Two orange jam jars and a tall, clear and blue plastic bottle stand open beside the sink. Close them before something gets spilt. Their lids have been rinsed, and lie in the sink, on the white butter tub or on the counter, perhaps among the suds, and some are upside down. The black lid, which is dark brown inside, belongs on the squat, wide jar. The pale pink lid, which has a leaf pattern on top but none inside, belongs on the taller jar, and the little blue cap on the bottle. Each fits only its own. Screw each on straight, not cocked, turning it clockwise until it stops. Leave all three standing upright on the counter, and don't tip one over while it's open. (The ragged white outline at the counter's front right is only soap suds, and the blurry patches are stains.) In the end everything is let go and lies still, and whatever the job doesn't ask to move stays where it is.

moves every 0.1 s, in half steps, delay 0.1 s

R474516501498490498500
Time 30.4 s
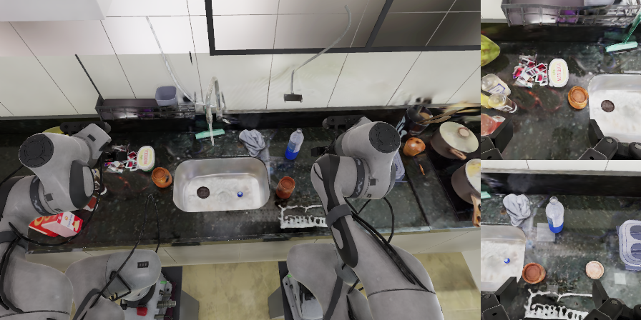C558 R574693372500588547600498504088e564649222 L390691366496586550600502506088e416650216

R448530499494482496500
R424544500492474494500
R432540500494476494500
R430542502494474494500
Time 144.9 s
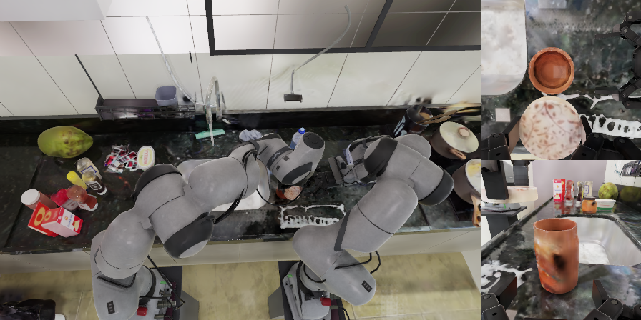C558 R564775381405528489489501599088e607652332 L552753364499600500600501504071e459643301

R426516494e500498496 L496498498
R434514496e506498492 L496500498
R454506501 L496502498
R466504502 L496502498
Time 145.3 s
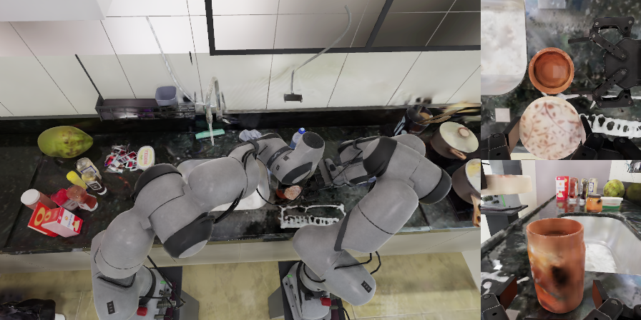C558 R555777379405528487487501599088e606652332 L552752364499600500600501504071e459643301

R474506505502506502500
R474506507502506502500e523510489
R471504508502506502500e527512485
R476504507500506504500
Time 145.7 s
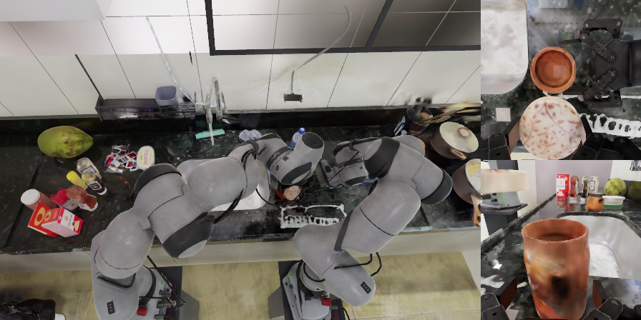C558 R550778378405529488488500599088e607652331 L552753363499600500600501505071e459642301

R482506503
R484510501
R482510503e533522492
R482510505e537524488
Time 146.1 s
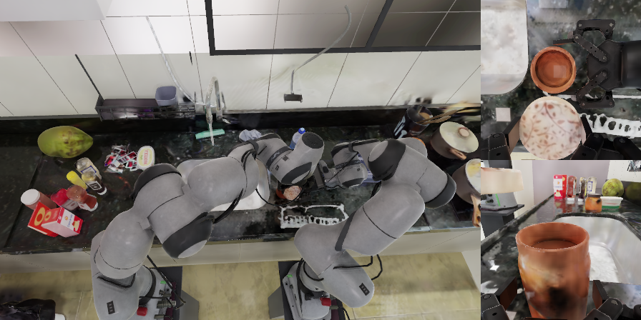C558 R547778378405529489489500599088e609652329 L552752363499600500600501505071e459642301

R488506505
R496504506
R498504506
R498504506
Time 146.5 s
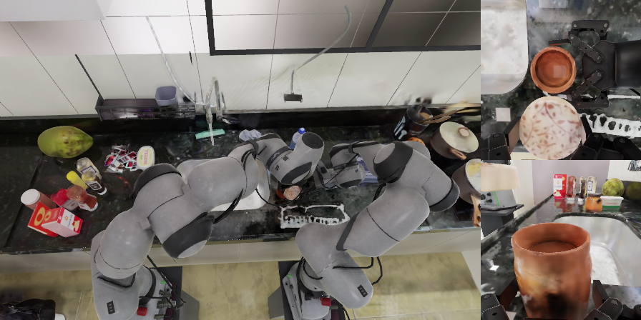C558 R546779378405529489489500599088e612653328 L552752363499600500600501505071e459642301

R496504506
R498504506
R500504506
R502502506
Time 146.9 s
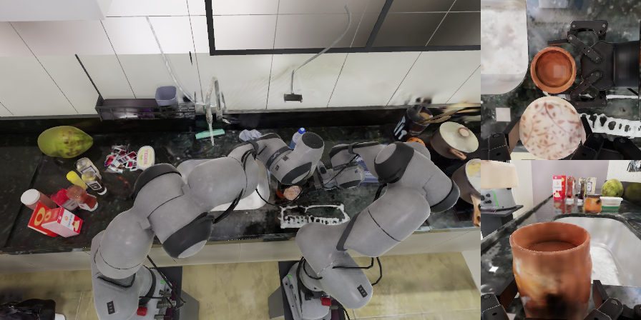C558 R545779378405528490489501599088e613654328 L552752363499600500600501505071e459642301

R504500506
R504500506
R502498504
hold
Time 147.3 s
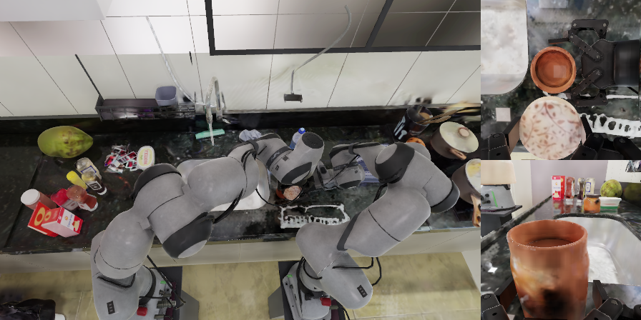C558 R546779379404528490490500599088e613655328 L552752363499600500600501505071e459642301

hold
hold
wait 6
R500498498500498500460
R500498498500498500460
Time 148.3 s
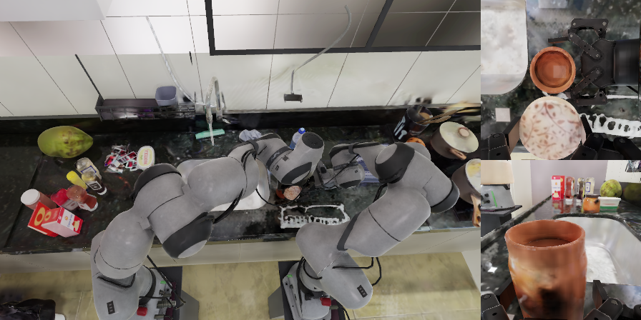C558 R546779379404528490490500599086e613655328 L552752363499600500600501504071e459642301

R500498498500500500460
R500498500500500500460
R500498500500500500460
R500498500500500500460
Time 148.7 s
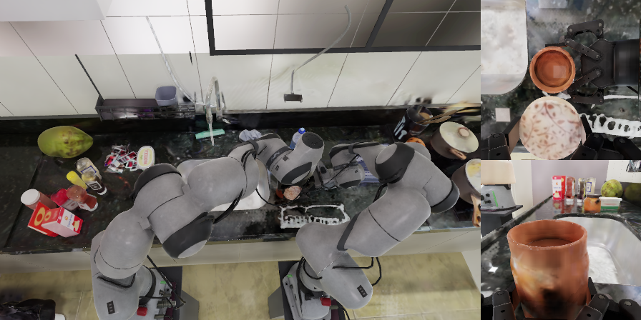C558 R546779379404528490489500599072e613655328 L552752363499600500600501504071e459642301

R500498500500500500460
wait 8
L498506530
L497514558
L497514562
L498518580
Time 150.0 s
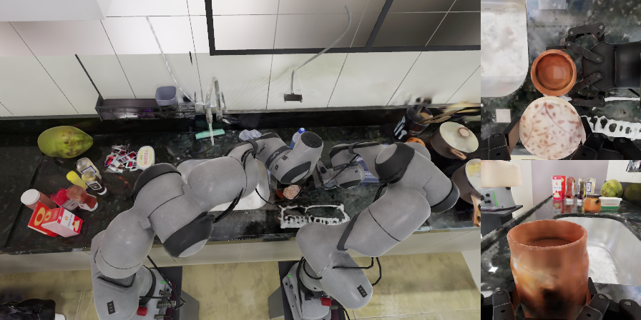C558 R546779379404528490489500599072e613655328 L551753366499600501600501504071e459643302

L503518582
L510516577
L513524555
L514532531
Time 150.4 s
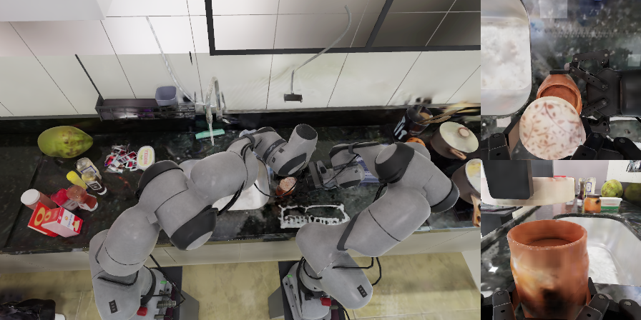C558 R545779379405528489489500599072e613655328 L549756377499600502600501504071e461646306

L515528513
L518524507
L518522507
L518520505
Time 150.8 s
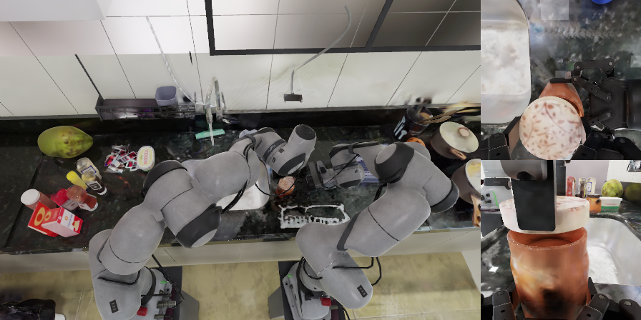C558 R546779379405528489489500599072e613655328 L549760378498600502600502504071e462649308

L518520505496500496490
L514522503494500496490
L512526503494498498490
L510532503494498498490
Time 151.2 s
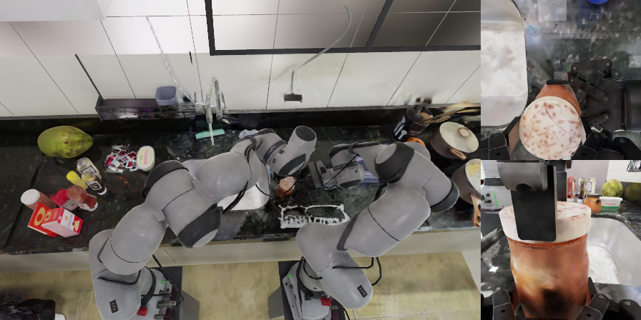C558 R546779379405528489489500599072e613655328 L550761378499600503600501503071e463649308

L506534502494498500490
L504532502494498500490
L502526500494498500490
L504516500494482500490
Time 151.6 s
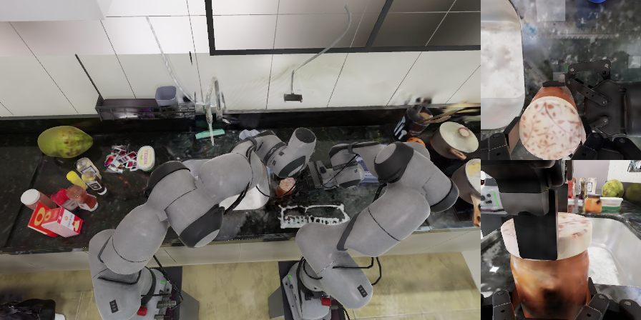C558 R545779379405528489489501599072e613655328 L550764379499600503600501503071e464650308

L502508500494464500490
L502508500494450500490
L500510500494442500490
L498512498494456502490
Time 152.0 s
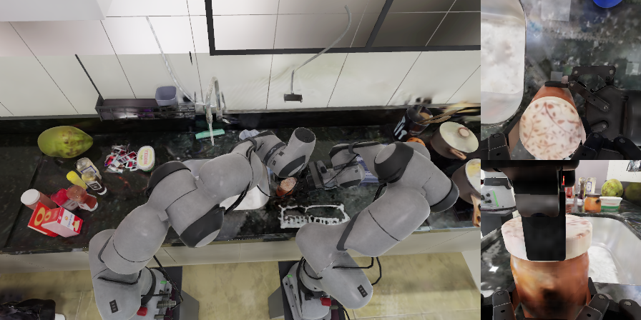C558 R546779379405528489489501599072e613655328 L551763379500600503599499515071e464651308

R496498498 L496516496494470502490
R494498498 L496516496494482502490
R494498498 L496516496494488502490
R494498498 L496516496494490502490
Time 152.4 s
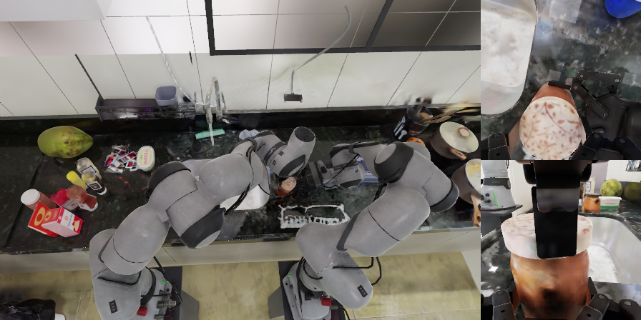C558 R546779379405528490489501599072e613655328 L551763379501600503596499527071e464651308

R494498498 L496516496494490502490
R496498498 L496516496494492504490
R496498498 L498516496496496504490
L500516496
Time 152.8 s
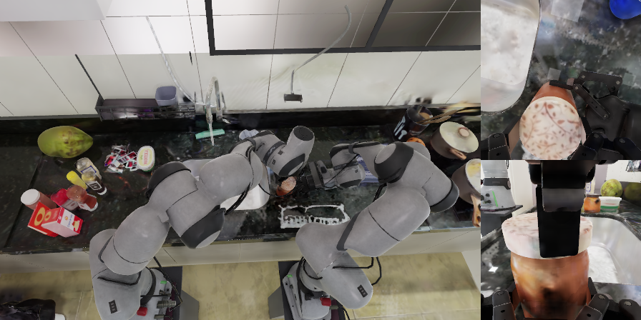C558 R546779379405528490489501599072e613655328 L551763379501600501595499530071e464651308

L500516498
L502516498
L502516498
L502516498
L502514498
L502512498
L502512498498514502490
L502512498498532502490
L502512498498548502490
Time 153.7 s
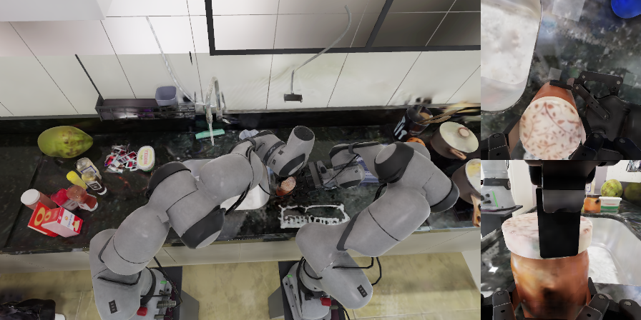C558 R546779379405528490490501599072e613655328 L550763379500600501596499527071e464651308

L502512498498556502490
L502512498498560502490
L502512500498560502490
L504508500498562502490
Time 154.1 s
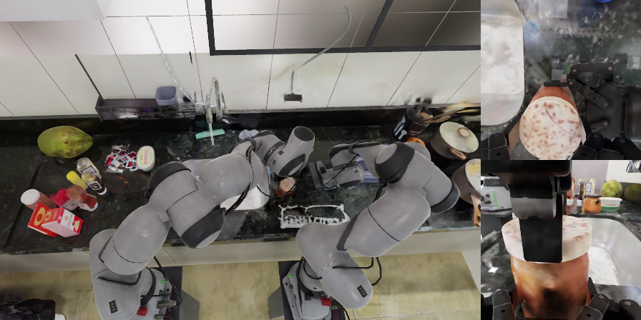C558 R545779378404528490489501599072e613655328 L550764379500600501600500504071e464651308

R504502502 L506506500498562500490
R504502502 L506504500498562500490
R504502502 L506504500500562500490
L504504500500546500490
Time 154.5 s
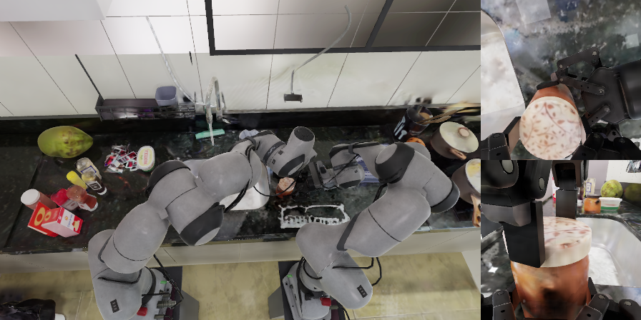C558 R545779379404528490489500599072e613655328 L550764379500600500597500475071e464651309

L504502500500530500490
L502502500500518500490
L502502500500512500490
L502502500500508500490
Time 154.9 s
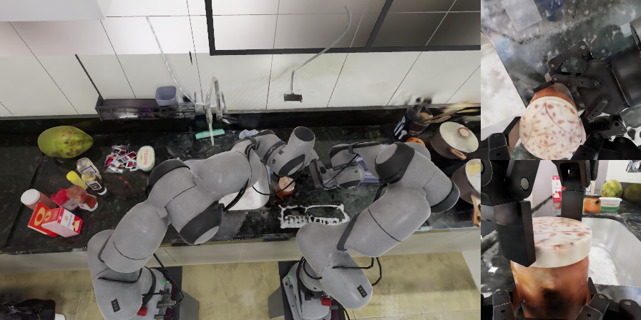C558 R545779379404528490489500599072e613655328 L551764379500600500593500463071e463651310

L502502500500508500490
hold
hold
hold
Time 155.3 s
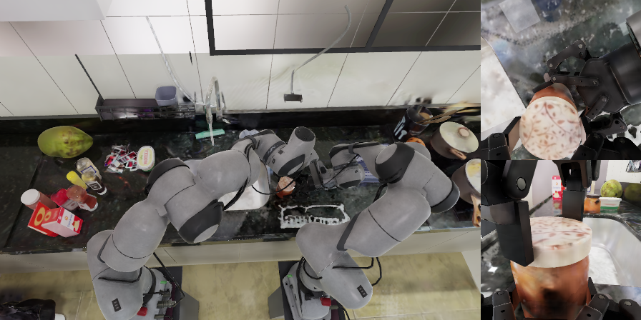C558 R545779379404528490490500599072e613655328 L551764379500600500592500460071e463651311

hold
hold
hold
L500500500500514500490
L500500500500530500490
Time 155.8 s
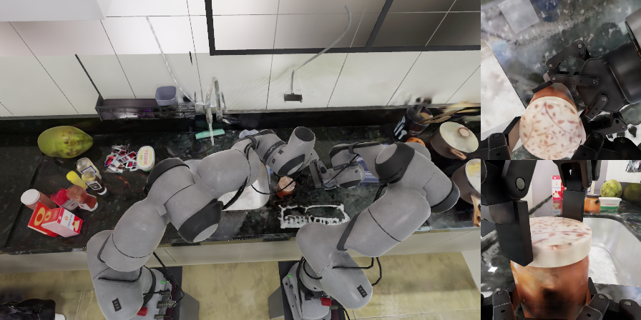C558 R546779379404528490490500599072e613655328 L551764379500600500591500459071e463651311

L500500500500544502490
L500500500500550502490
L498500500500552502490
L498500500498552500490
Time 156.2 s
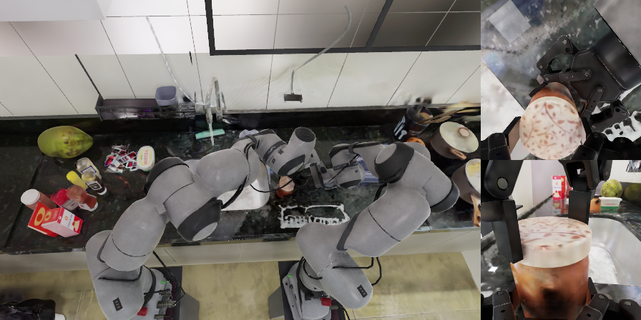C558 R546779379405528490489500599072e613655328 L551764379500600501580500440071e462651312

L498500500498552500490
L498500500498552500490
L496500500500554502490
L496500500500554502490
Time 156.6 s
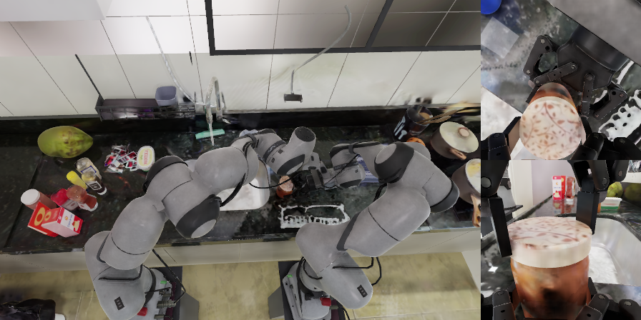C558 R546779379405528490489500599072e613655328 L552764379500600500561500421071e461651313

L496500500500554502490
L496500500500554500490
L494500500500536500490
L494500500500520500490
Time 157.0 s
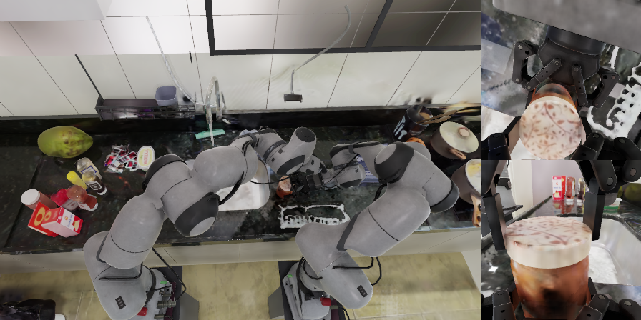C558 R546779379405528490489500599072e613655328 L552764379500600500538500407071e461651314

L494500500500510500490
L494500500
L494500502
L494500502
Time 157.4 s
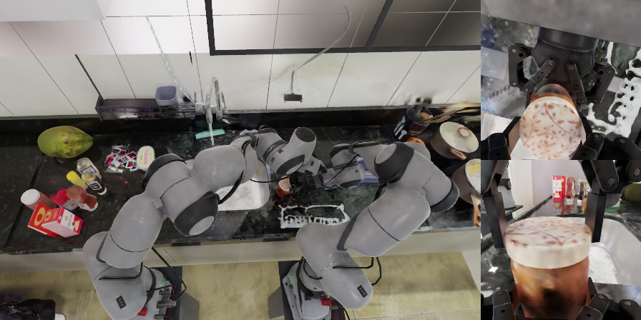C558 R546779379404528490489500599072e613655328 L552764378500600500531500405071e460651315

L494500502
L494500502
L496500502
L496498502
L496498502
L496498502
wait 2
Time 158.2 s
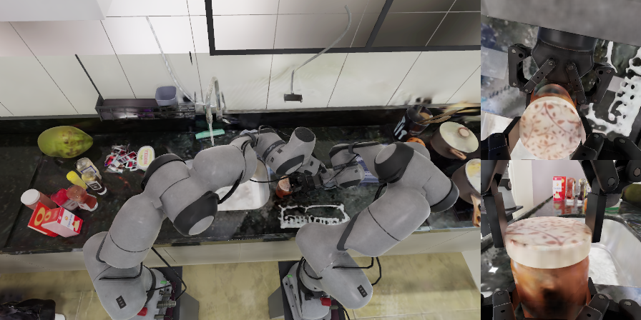C558 R545779379404527489489500599072e613655328 L551764378500600500531500405071e460651315

L498500500500512502490
L498500500500526502490
L500500500500536502490
L500500500500542500490
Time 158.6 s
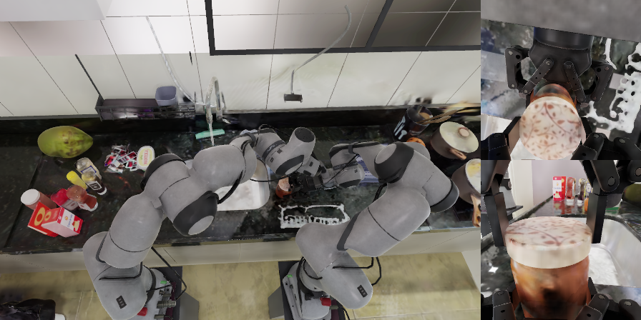C558 R545779379404527489489500599072e613655328 L551764378500600500524500403071e460651315

L500500500500544500490
L500500500500546500490
L500498500500546502490
L500498500500546502490
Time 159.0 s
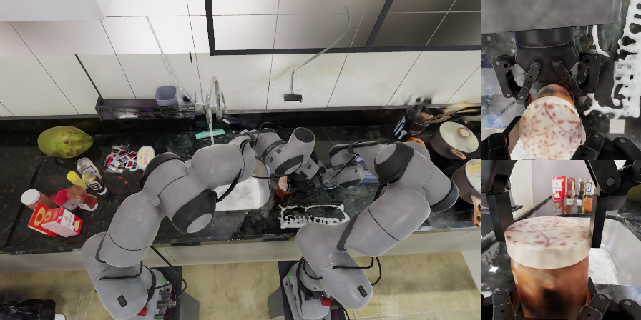C558 R545779379405528489489500599072e613655328 L551765378501600500502500400071e459651316

L500498500500532502490
L500498500500520502490
L500498500500510502490
hold
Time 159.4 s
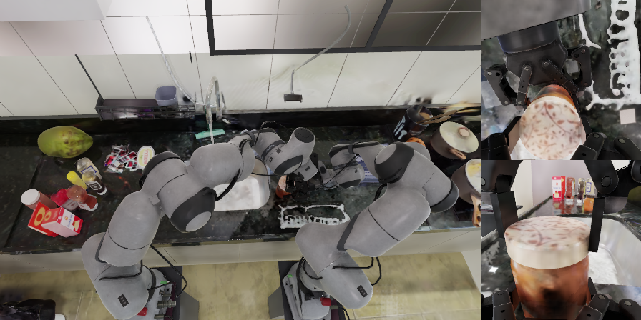C558 R545779379404528490489501599072e613655328 L551765378501600500487500401071e459651317

hold
hold
L498498502500516502490
L498498502500528502490
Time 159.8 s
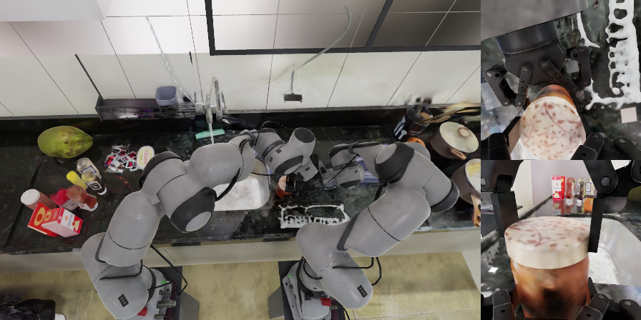C558 R545779379404528490489501599072e613655328 L551765378501600500485500401071e459651317

L498498502500538502490
L498498502500542502490
L498500502500548502490
L498500500498550502490
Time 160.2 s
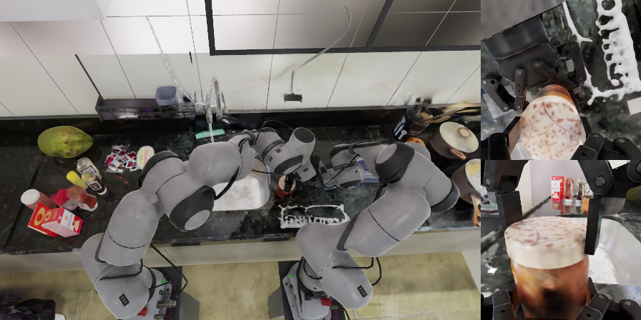C558 R546779379404527491491501600072e613655328 L551764379501600500468501405071e458651318

R498502496 L498500498498554502490
R498502496 L500500498500556502490
R496502496 L500500496500544502490
R496502496 L502500496500530502490
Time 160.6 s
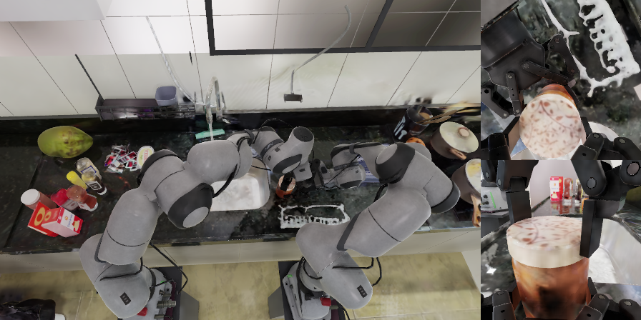C558 R546779379404527491491501600072e613655328 L550764379500600500449500414071e457651319

R496502496 L504500496500520500490
R496502496 L504500496500516500490
R496502496 L506500496500514500490
R496502496 L506500496500514500490
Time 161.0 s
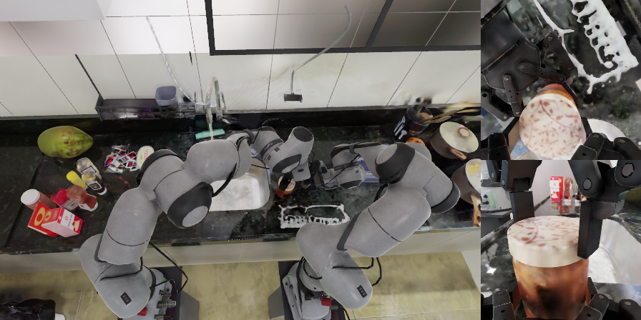C558 R546779379404528491491501600072e613655328 L550765379500600500446500416071e457651319

R496502496 L506500496500510500490
R496502498 L506498498500506500490
R496502498 L506498498
R496502498 L506498498
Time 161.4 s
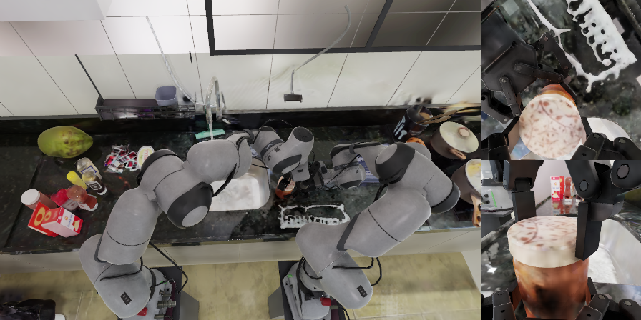C558 R546779379404528490490500600072e613655328 L550765378500600500443500418071e457651319

R496502498 L506498498
R496502498 L506498498
R496502498 L506498498
R496502498 L502498500500500500517
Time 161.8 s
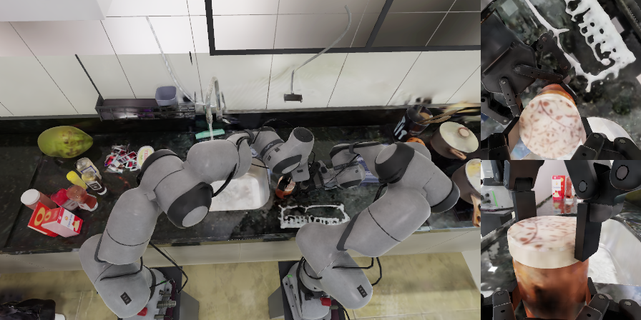C558 R546779379405528490489500599072e613655328 L550765378500600500442500419071e457651319

R496502500 L500500500500500500517
L500500500500500500517
Re514510493 L498498502500494500512
R510500509500506500517e525510483 L496496508500488500500
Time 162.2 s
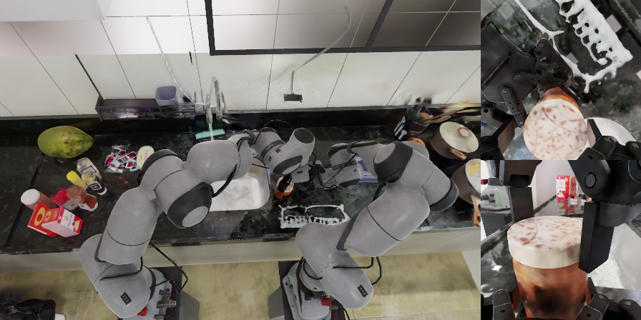C558 R544779377405528486486500599072e612655328 L551765377500600499437499422087e457651319

R517500511500510500517 L495496510500486500500
R517500511498510500517 L495466512500484500500
R516506509498510500511 L497436512500482500500
R510510507496506498500e535520478 L497430510500482500500
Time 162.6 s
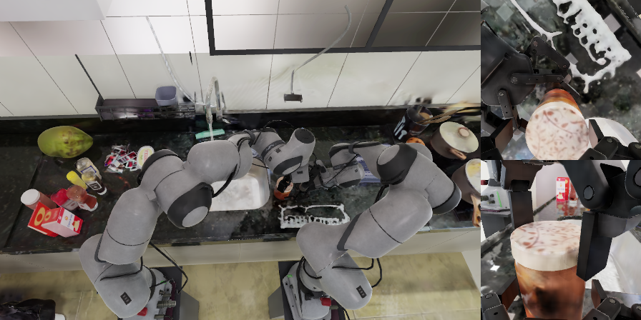C558 R545777378405527488487498599087e614655326 L551764377500600499436499423088e457651319

R533504510496504498500e540520470 L492412508500484500500
R563500516496506498500 L486406501498484500500
R577498520498508498500 L482414497498484502500
R589492523498506498500 L476412495496484502500
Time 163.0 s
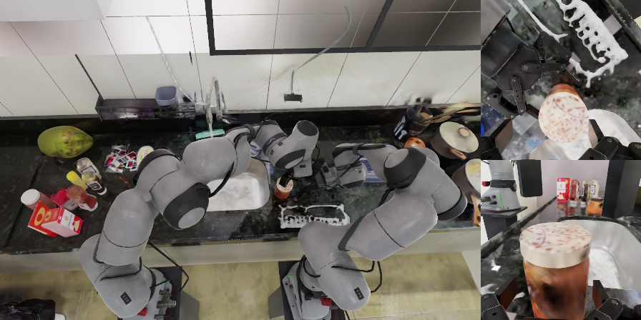C558 R549776378405528488487499599088e617655323 L552754379500600501436501423088e455648317

R587484521 L472416492496484500500
R581484519e532518474 L470422492496484500500
R561490515e529520478 L474442491494484500500
R547486513 L479464489494486500500
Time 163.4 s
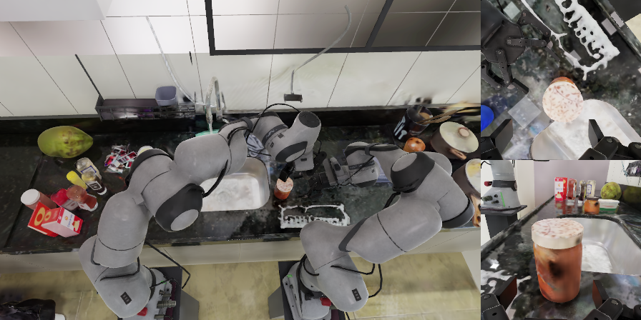C558 R561774379405529489488499599088e620655319 L550743380500600503437502423088e452644315

R537482514 L485482487492486500500
R531482514 L487492487492486500500
R529482514 L487496487492486500500
R527484512e517510485 L489494487492486498500
